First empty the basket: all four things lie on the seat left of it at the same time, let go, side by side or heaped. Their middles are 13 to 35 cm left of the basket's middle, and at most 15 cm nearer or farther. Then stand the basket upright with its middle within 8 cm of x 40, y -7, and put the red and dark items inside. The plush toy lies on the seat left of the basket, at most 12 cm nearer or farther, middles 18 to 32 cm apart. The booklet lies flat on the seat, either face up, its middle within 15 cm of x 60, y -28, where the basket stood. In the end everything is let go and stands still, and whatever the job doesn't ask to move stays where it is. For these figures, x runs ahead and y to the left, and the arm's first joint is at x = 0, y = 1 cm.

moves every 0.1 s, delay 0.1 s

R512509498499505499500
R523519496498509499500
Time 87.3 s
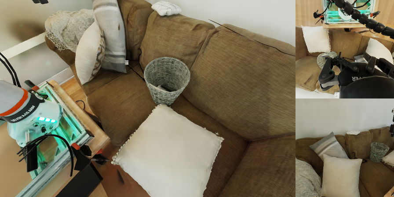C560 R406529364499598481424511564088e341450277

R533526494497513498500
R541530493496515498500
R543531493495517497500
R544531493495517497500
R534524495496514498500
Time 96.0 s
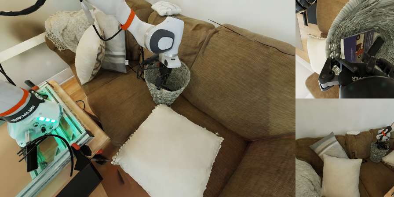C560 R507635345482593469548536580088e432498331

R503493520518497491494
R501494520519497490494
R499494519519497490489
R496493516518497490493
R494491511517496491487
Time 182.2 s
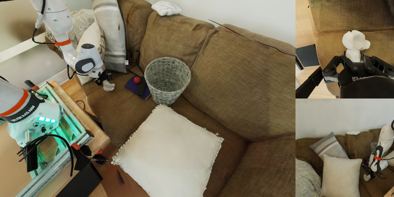C560 R393671386487599496581513557056e397501366

R501525507502502499525
R501519507502501499525
R501493506502501499525
R500468505502501499517
R508446505502500499507
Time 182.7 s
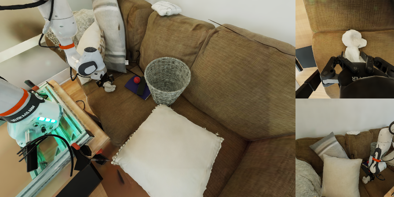C560 R394675387487599497582512556077e398504367

R514428502501498500500
R528425499499493500500
R541427496498488501500
R552434495498484501495
R558441494497483501495
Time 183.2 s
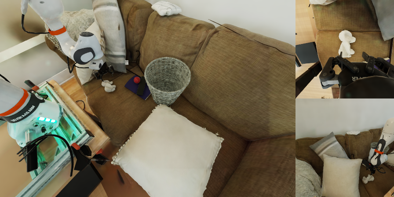C560 R403654391489599496577511562080e395486360

R560446494497482501495e502462466
R560449496497482501500
R560451500498482501500
R561453503498481501500
R564455503498481501495
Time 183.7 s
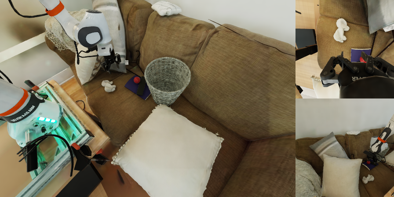C560 R426633390490599491562513577074e395471348

R567457503497481501495
R562465502497483500494
R556473503497485500500
R550479503497486500500
R537488503498490500500
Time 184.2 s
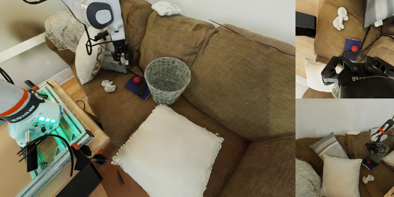C560 R448617390492599487544515588066e397466340

R539490503498490500500
R543491502498489500500
R549491503497488499500
R543496503497490499500
R545499503497490499500
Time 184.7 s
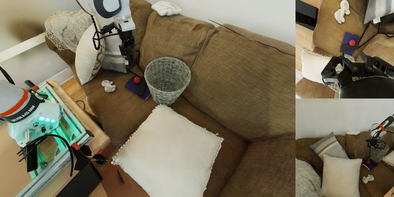C560 R461609391493599485533516593066e400467338

R547501504497489500500
R553501505497488500500
R546503504497490500500
R548504504497490499494
R550504505497490499494
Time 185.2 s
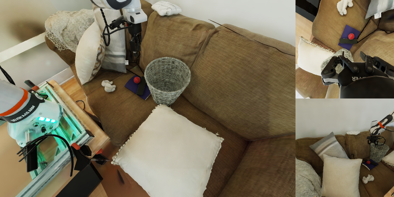C560 R475604392495598483521518596065e404470339

R555503505497489499500
R547505505497491500500
R549505504497490500500
R551505505497489500500
R556504505497488499500
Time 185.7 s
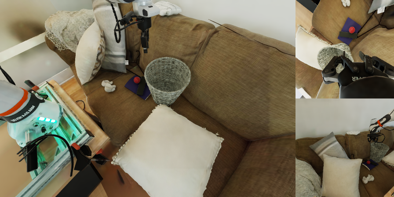C560 R489600393497598481509519598060e410475340

R548506505497491499500
R548512505497491499500
R546516505497492499500
R545519505498492499500
R540520504498494499500
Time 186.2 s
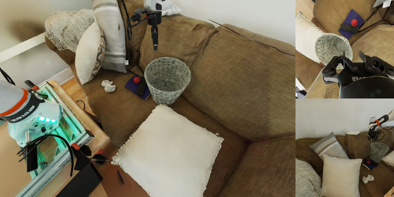C560 R502598394500598479498521598060e415482341

R533524503498496499500
R526525502498497499500
R521526502
R518525501
R517523501
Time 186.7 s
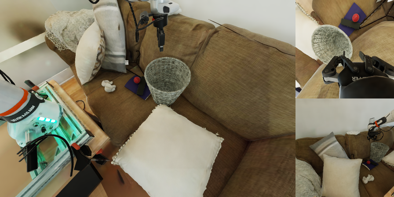C560 R509602395501598479494521597060e419490343

R516522500
R516521500
R516521499
R514518499
R513516499
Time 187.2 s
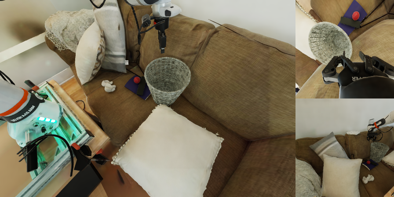C560 R511606395501598478493522597060e421493344

R511514499
R510513499
R510513498
R509513498
R509513498
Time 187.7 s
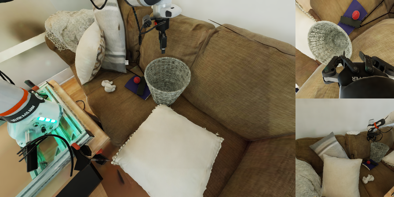C560 R512607395501598478493522597060e421495344

R508512499
R507509500
R506507500
R506507500
R506507500
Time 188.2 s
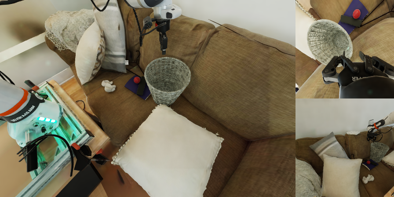C560 R513608395501597478493522597060e422496344

R505507500
R505507500
R505508500
R505508500
R505508500
R505507500
R505507500
R504507500
R503506501
R503505501
R503504501
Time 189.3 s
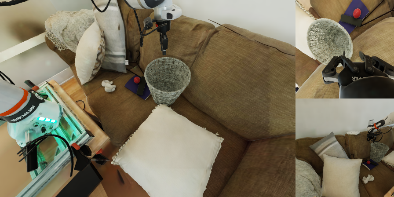C560 R514608395501597477493523597060e422497344

R503504501
R503505501
R502505500
R502504500
R502503501
R502503501
R502503501
R501503501
R501503500
R501515498500501500494
R501527496500501500494
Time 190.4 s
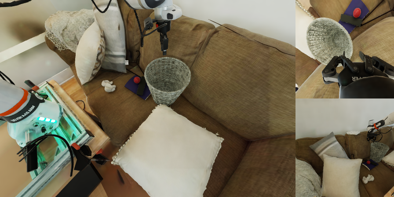C560 R514609395501597477493523597059e423498344

R501536495501501500495
R503540495
R505536497
R505531498
R505523500
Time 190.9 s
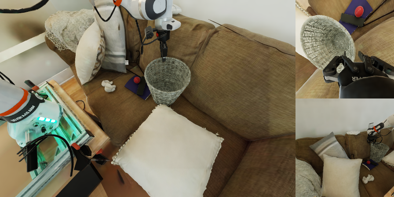C560 R513620391500597476493524597054e425502344

R505518502
R505512503502500498460
R505508504501500498460
R505505504501500498460
R505504504501500498460
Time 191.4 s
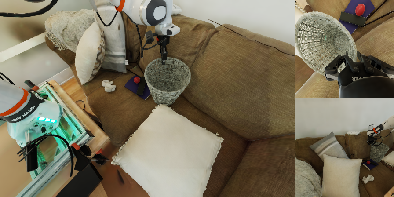C560 R513624391500597477493523597035e426505345

R504504503501500498470
R504504502501500498479
R504505500501500498489
R505504498501501498490
R505504498501501498490
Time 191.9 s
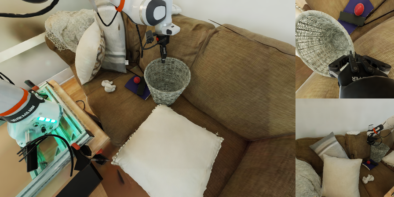C560 R513624392500597477492523597010e426505345

R505504498501501498490
R505504498
R505504498
R504504498
R502504498
R501492498
R501480497
R500469497
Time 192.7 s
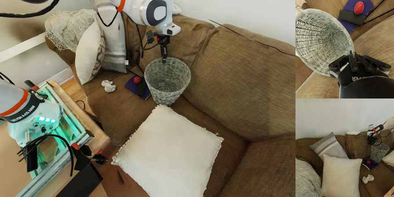C560 R514624392501598478493522597010e426505344

R499458497
R494443498
R489432499
R483424498
R478422497
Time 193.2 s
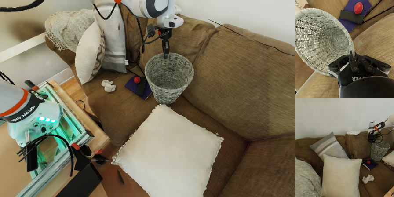C560 R517613392502598480495521598010e425499343

R474422495497499502491
R471424493497498502491
R474445493497498502491
R478464493497498502491
R481481492497498502491
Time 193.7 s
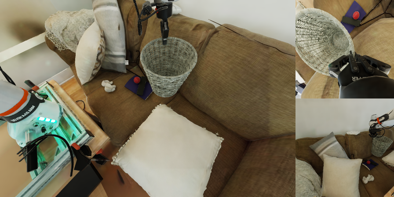C560 R514590393503598480495520598010e419486340

R484490493497498502491
R486491494497498502491
R488489496498498502491
R489487497498498501491
R490487497
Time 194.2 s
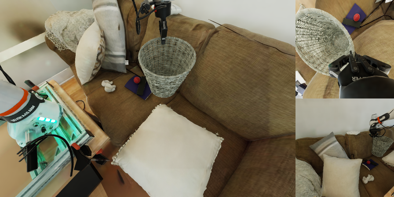C560 R512590391502598480495521598010e418484339

R490487497
R490487497
R490487497
R490487497
R490488497
R491490497
R494494497
R498498497
R501501497
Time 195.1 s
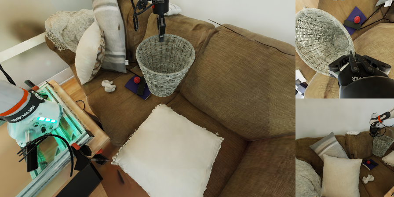C560 R509586391501598478493522597010e416481339

R502502498
R502502498
R503501498
R503501499
R503501499
R503501499
R503501499
R503501499
R488502498499508500491
R472502499499515500491
R470502500500516500491
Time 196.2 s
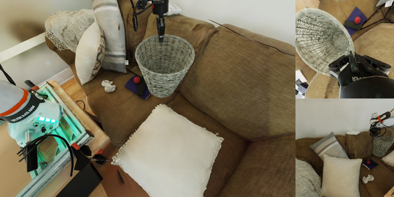C560 R508587390501597478495522597010e416480339

R460501500500520500491
R455500499501523500491
R461500498501521500491
R459501494501522500491
R457501491502524499491
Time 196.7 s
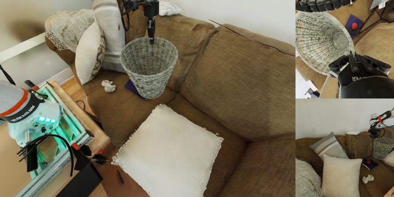C560 R495587390496597476515525596010e411475338

R462502491502521499491
R460502488502522499491
R459502485503523499491
R463502486503522498491
R462503483503522498491
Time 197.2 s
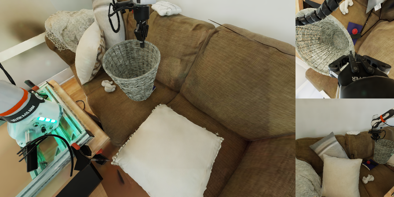C560 R482588384490597476537526589010e404468335

R460502480503523498491
R462502481503522499491
R461506479503524499491
R461510479503527498491
R471509486503522498491
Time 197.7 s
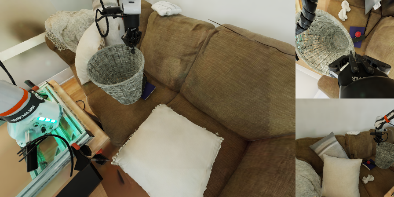C560 R469590376485597479557526578010e398461330

R477519489502518498491
R482528492502515498491
R488527496502512498491
R492534499502512499491
R498536502502511499491
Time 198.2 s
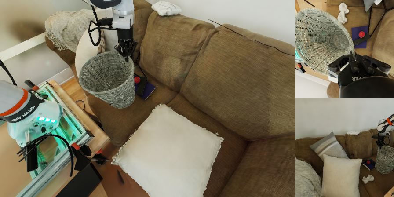C560 R461598369483597482569525568010e396458328

R502538504502511499491
R504531506502509499491
R505528507502508499491
R505524507502507499491
R505522508502506499491
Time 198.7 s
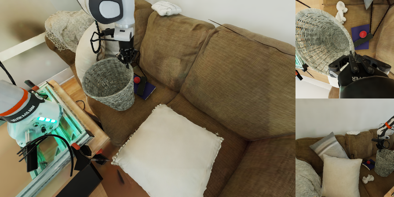C560 R459608368482597484572524565010e399462331

R505517507501506499491
R505516508501505499491
R506515508501505499491
R506515509502505499491
R506516510502505499491
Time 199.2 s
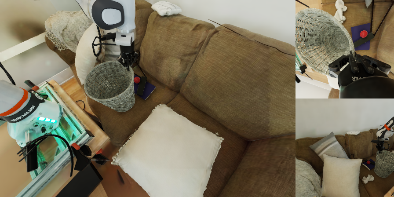C560 R459612367482597483573524564010e401464333

R506516510502505499491
R505515510502505500491
R505512510502505500491
R506510511502505500491
R506508511502505499491
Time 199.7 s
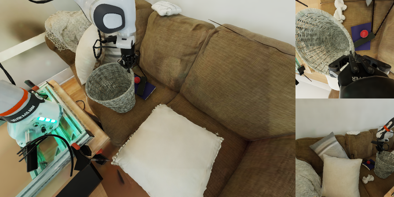C560 R459615367482597483573524564010e402465334

R506507511502505499491
R506506511502505499491
R505506511502505500491
R505506511502505500491
R505506509501504500491
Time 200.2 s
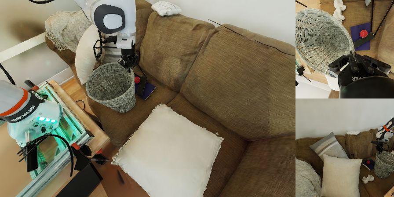C560 R459616368482597484574524563010e403465334

R504506508501504500491
R504505507501504500491
R503505507501503500491
R503504507501503500491
R503504507501503500491
R503504507501503500491
R503504507501503500491
R503504507501503500491
R503504506501503500491
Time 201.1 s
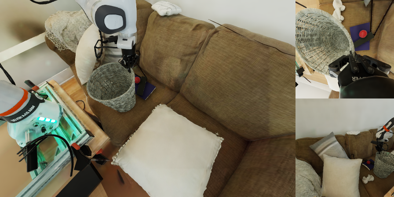C560 R460616368482597484574524563010e403466335

R503503504
R502502502
hold
hold
hold
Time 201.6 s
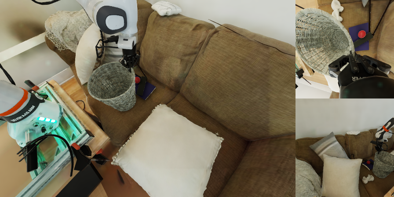C560 R460617370482597485576523561010e404467335

hold
hold
hold
hold
hold
R500500500500500500526
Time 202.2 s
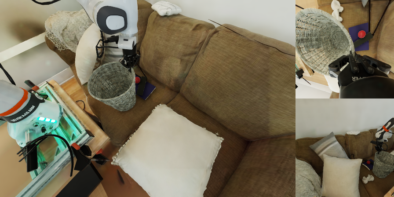C560 R460617370482597485576523561010e404467335

R500500500500500500526
R500500500500500500525
R500501498500500500521
R500501496500500500512
R499501496
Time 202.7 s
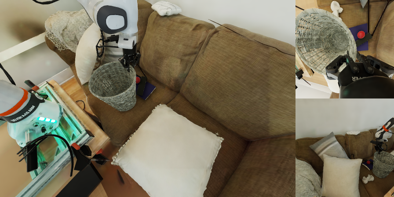C560 R461617371482597486576523561034e404467335

R499501497
R499501497
R499501497
R499501497
R499501497
R499501497
R499501497
R502484500
R505467503
R508456515499496500500
R509449526499494501500
R507461536498491501512
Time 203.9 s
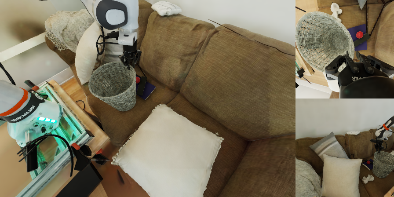C560 R462611373482597487576522561035e403466334

R503478543498489501512
R501493546497487502508
R501501536496489502500
R504514533496488502508
R506524531496487502509
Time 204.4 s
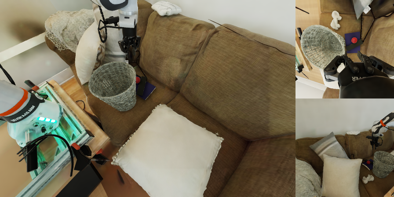C560 R463604388482597486569523569048e402467337

R507530534496485502506
R506524526496488502500
R505530518496489501505
R505536509497489501505
R505543505497489501500
